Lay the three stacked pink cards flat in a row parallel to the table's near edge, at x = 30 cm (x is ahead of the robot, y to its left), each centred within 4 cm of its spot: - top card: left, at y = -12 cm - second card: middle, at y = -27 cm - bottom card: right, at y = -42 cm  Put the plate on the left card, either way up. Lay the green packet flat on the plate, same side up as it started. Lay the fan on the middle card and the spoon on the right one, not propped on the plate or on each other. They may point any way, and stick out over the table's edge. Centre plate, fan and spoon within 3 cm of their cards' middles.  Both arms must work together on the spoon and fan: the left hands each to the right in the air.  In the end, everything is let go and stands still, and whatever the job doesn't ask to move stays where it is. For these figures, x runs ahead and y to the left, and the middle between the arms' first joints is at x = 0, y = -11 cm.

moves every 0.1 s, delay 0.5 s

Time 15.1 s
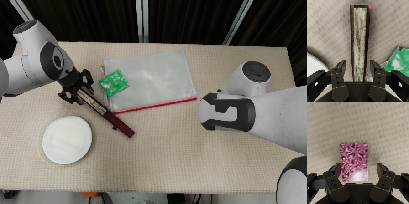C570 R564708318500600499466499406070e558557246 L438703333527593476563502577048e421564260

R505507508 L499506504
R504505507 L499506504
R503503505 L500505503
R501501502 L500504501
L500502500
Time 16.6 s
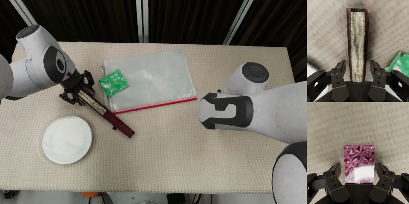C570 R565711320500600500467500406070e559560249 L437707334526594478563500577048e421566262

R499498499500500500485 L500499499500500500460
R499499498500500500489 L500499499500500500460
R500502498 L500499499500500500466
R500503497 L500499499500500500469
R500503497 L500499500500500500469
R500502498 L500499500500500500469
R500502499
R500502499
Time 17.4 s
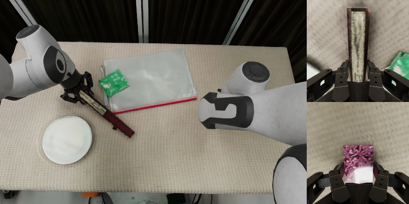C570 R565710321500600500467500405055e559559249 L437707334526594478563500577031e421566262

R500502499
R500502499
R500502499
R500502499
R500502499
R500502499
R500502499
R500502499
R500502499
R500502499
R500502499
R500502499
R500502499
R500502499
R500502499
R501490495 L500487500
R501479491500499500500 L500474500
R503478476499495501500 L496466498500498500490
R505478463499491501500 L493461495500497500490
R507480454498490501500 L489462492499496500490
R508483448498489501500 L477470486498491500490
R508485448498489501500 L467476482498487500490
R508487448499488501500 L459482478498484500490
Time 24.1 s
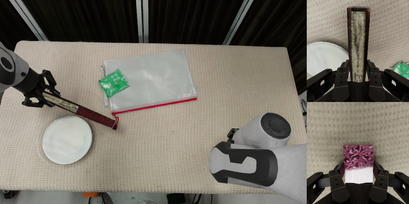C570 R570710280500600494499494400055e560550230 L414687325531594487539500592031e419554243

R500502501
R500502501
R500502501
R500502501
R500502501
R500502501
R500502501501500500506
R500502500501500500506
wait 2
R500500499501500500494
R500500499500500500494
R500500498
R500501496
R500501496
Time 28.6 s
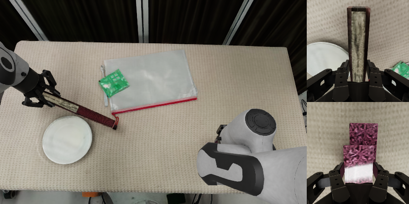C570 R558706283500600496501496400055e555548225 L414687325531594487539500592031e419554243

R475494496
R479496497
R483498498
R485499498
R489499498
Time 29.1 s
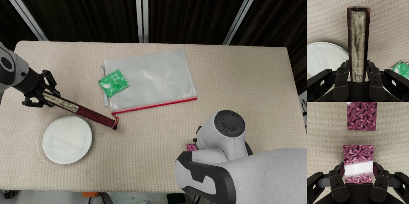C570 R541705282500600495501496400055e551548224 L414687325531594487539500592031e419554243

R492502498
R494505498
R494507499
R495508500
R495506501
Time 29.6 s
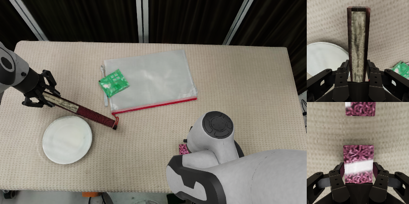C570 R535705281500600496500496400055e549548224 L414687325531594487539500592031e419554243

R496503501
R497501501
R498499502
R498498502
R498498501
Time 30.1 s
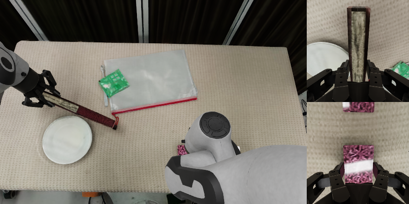C570 R534707281499600495500495400055e549549227 L414687325531594487539500592031e419554243

R498499501
hold
hold
hold
hold
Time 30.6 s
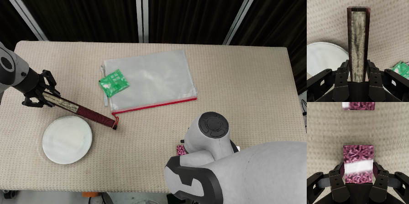C570 R533708281499600494499494400055e549549228 L414687325531594487539500592031e419554243

hold
hold
hold
hold
R500501499
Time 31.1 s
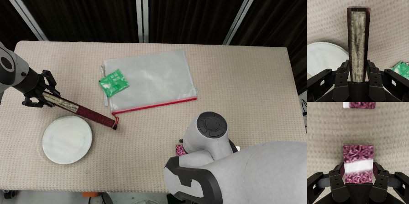C570 R533708281500600495499495400055e549549228 L414687325531594487539500592031e419554243

R500503499
R500504499
R500505499
R500506500
R500505501
R499505501
R499505502
R498504502
R498503502
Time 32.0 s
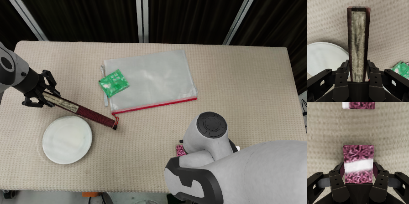C570 R533708281500600494499494400055e549549229 L414687325531594487539500592031e419554243

R498503502
R499502502
R499502502
R499502502
R499502501
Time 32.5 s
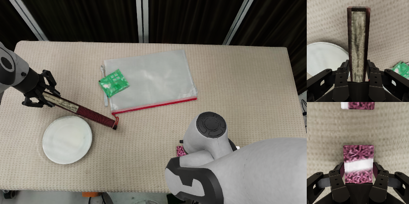C570 R533709280500600493499493400055e549550230 L414687325531594487539500592031e419554243

hold
hold
R500501500500500500506
R500502499500500500506
hold
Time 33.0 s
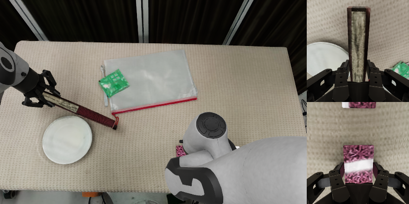C570 R533710281500600494499494400055e549550231 L414687325531594487539500592031e419554243

hold
R500500498500500500494
R500500498500500500494
R500500497
R500501495
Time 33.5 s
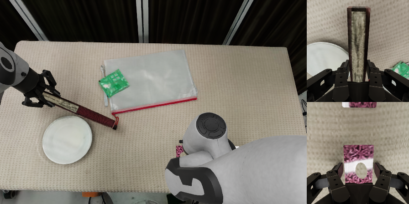C570 R533710281500600495499495400061e549550231 L414687325531594487539500592031e419554243

R500501495
R500501495
R500501495
R500501495
R500501495
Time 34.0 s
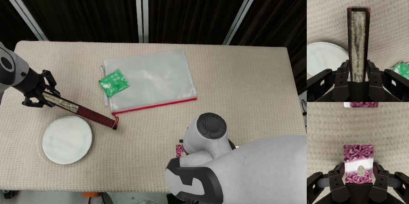C570 R533710282499600496499496400055e549550231 L414687325531594487539500592031e419554243

R500501495
R500501495
R500501495
R500501495
R500501495
R500501495
R500501495
R500501495
R500501495
R500501495
R500501495
R500501495
R500501495
R500501495
R497489495
R493478495
R478477496
R466478496
R460481497
R455486497
R453489497
R453491498
R453493498
R457495499
R463497499497501499500
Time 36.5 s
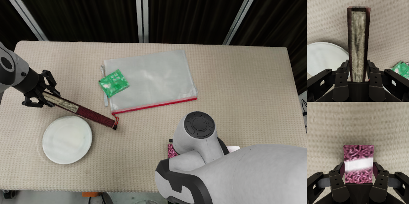C570 R523706282499600496500496400055e546549227 L414687325531594487539500592031e419554243

R470498500497501498500
R477500500498500498500
R482502500
R486503499
R489502499
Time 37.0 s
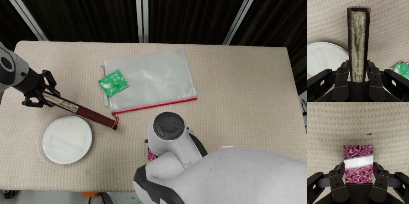C570 R505704281499600497499497400055e542549227 L414687325531594487539500592031e419554243

R493500500
R496502501
R498503501
R499505501
R500506502
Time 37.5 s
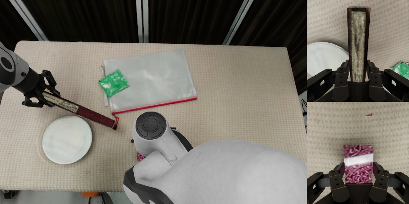C570 R497705281499600496499496400055e540551231 L414687325531594487539500592031e419554243

R499503502
R499501503
R499498503
R499497503
R499496503
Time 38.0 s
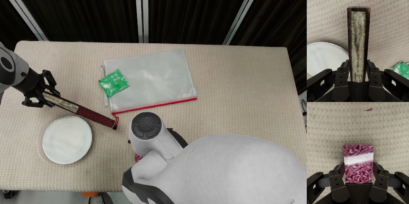C570 R496707281500600495499495400055e539552233 L414687325531594487539500592031e419554243

R499496503
R499496503
R500497502
R501498500
R502498499
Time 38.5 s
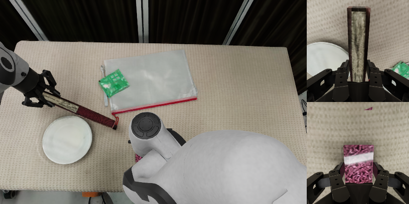C570 R496709281500600494499494400055e539553235 L414687325531594487539500592031e419554243

R502498499
R502498499
R502498499
R502498499
R502498499
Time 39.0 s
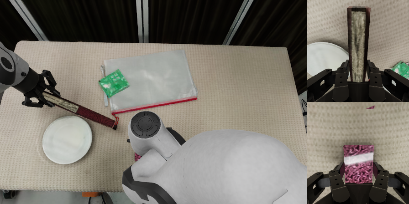C570 R495708282500600495499495400055e539553235 L414687325531594487539500592031e419554243

R502499499
R502499498
R502500498
R502502498
R501504498
R501505498
R500505499
R499505499499501501512
R499505499499501501512
R499505499499501501508
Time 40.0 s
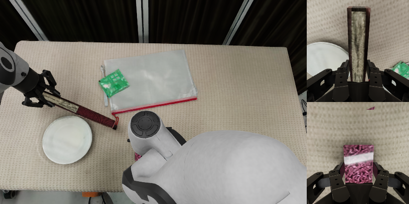C570 R495708282500600495499495400055e539553235 L414687325531594487539500592031e419554243

R499505499
R499505500
R498504500
R498504500
R498503501
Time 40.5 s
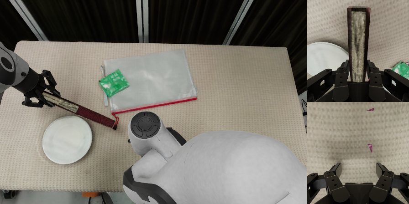C570 R496708281501600495499495400067e539553235 L414687325531594487539500592031e419554243

R498502502
R497501503
R497500503
R498499503
R498487502501502502500
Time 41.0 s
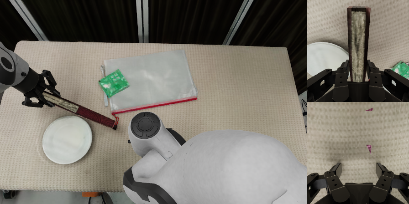C570 R496709281501600494499494400066e539553235 L414687325531594487539500592031e419554243

R498474502502504503500
R496460503503506504485 L510500496
R498449504504507504485 L520500492
R502452500503506502489 L523500491
R503451499503506501500 L532498487
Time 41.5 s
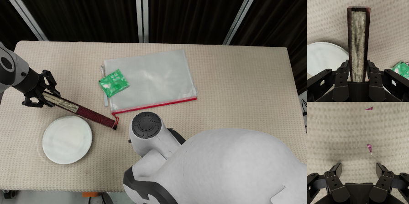C570 R496709281500600494497494400066e539553235 L414687325531594487539500592031e419554243

R502452499503507501500 L539496485501497500490
R500451500503508502500 L545495483501496501490
R502463498502505501500 L534495486502496501490
R495468503502505502500 L535495485502496502490
R486473508501507503500 L535496484502496501490
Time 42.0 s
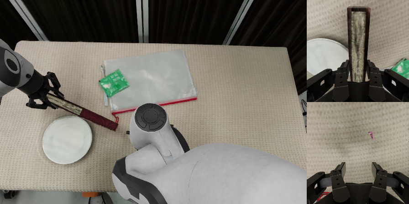C570 R491698285492600497487496401051e541550226 L419688323532594485541501591031e420553242

R480475512501509503500 L539496483502496501490
R480480510500508503500 L533497486502496501490
R479486510499507502500 L530497487502496502490
R481492509499506502500 L525497489502496502490
R481497509498505502500 L522497490502496501490
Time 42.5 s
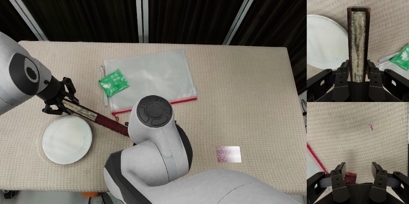C570 R489684289487599503477500403051e543546213 L432688318532593484541501591031e425551239

R483500508498504501500 L520497492502496501490
R485501508499503501500 L517497493502496501490
R487501507 L514497495501496501490
R489501507500502500500 L512497495501496501490
R490500507 L511497496501496501490
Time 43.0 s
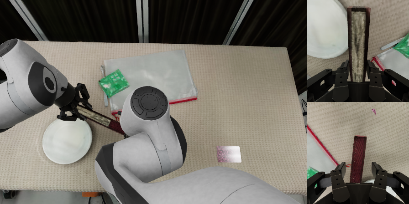C570 R482678295483598507467501406051e542546213 L444688313532593484542501591031e428550235

R491500506501502499500 L511497496502496501490
R491500506 L512497497502496501490
R493500504 L509498497502496502490
R495500503 L506498498502496502490
R497500501 L504498499502496501490
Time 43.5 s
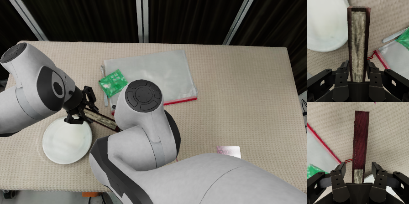C570 R478678298480598506463499407051e542547218 L449688310532593484542501591031e430549233

R498499501 L503498500501496501490
L502497500501496501490
L502497501501496501490
L502498500501497501490
L501498500
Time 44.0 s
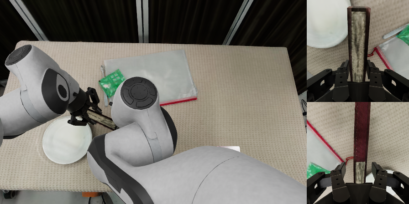C570 R476678300480598507461499408051e541548220 L452687309532593484541501591031e430549232

hold
hold
hold
hold
hold
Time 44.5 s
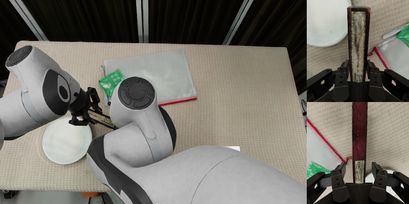C570 R475678300481598508462500408051e541548220 L453687309532594486539501592031e431548231

hold
hold
hold
hold
R499509500
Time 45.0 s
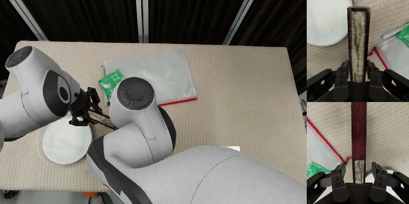C570 R475678300481598508462500408051e541548220 L452687309531594487538500592031e431548230

R497515500
R496519501
R495519502
R495517503
R495514503
R495512504
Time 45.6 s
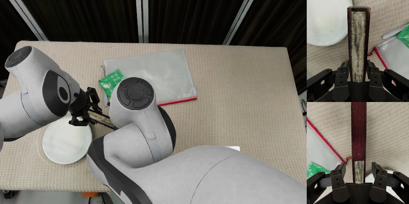C570 R475679300482598508462500408051e541548221 L452687309531594487538500593031e431548230

R496510504
R497507504
R498506504
R498505504
R499505504
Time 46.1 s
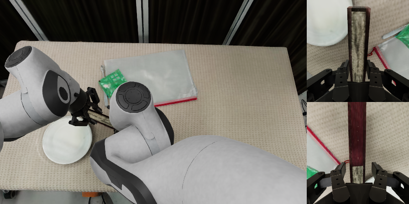C570 R474685299482598506462499407051e540550226 L452687309531594487538500593031e431548230

R499505504
R499504503502501501460
R499503503502501501460
R500502503502501501460
R500501502501500501463
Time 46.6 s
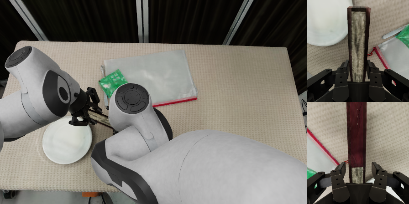C570 R474687299482598506462499407051e539551229 L452687309531594487538501593031e431548230

R500501501501500501467
R499501501501500501467
R500501500501500501467
hold
hold
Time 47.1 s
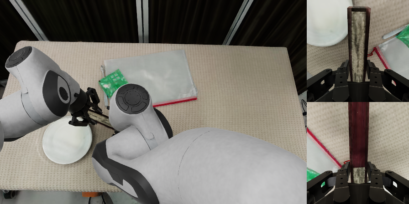C570 R473688300482598507461499408032e539551230 L452687309531594486538501592031e431548230

R500501498 L501500498
R500501498 L501500498
L501500498
L501500498
L501500498
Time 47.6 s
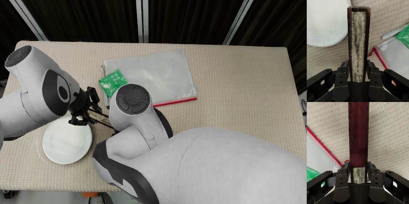C570 R473688301481598508461500408032e539551230 L452687309532594487538500592031e431548230

L501500498
L501499498
hold
hold
hold
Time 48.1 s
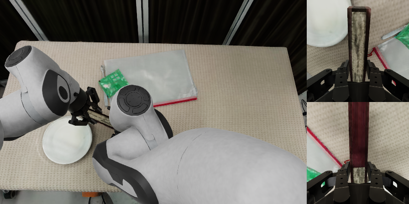C570 R473688301481598508461500408032e539551231 L452687309532594487538500592031e431548231

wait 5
L501499499500500500517
L501499499500500500517
L501499499500500500517
L500499500501500500510
R501499502 L498501501
R501498502 L497502500
R501498502 L497503500
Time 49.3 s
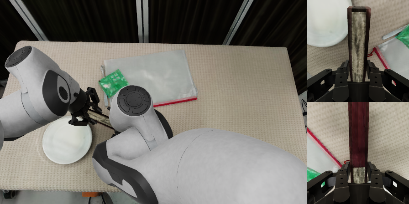C570 R473689300481598508461500408032e539551231 L452687309532594486539501592035e431548231

R501498502 L497503501
R501498502 L498502502
R501498502 L498502503
R501498502 L498501503
R501498502 L498501502
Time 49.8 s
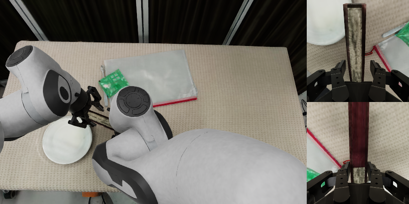C570 R473689300481598508462500407032e539551230 L453686309532594486539501592048e431548230

R501498502 L498502502
R500498501 L499502501
L495490502
L491478504
R507501498500493500490 L481472501503503498476
R515503496500486500490 L473468497506507496476
